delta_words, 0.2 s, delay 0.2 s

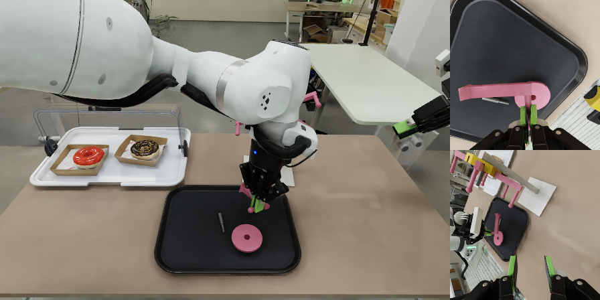R 420 335 508, -73 67 12, 65 62 44, 42. L 82 472 397, -9 98 -19, 60 -10 -79, 8. Camera 581, 1 62 79, 100 -2 0

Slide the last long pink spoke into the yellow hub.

R left 116 down 28 near 26 tipaway 19 ccw 10 tipleft 6 L left 23 up 23 away 1 tipnear 8 ccw 20 tipright 27 close 8
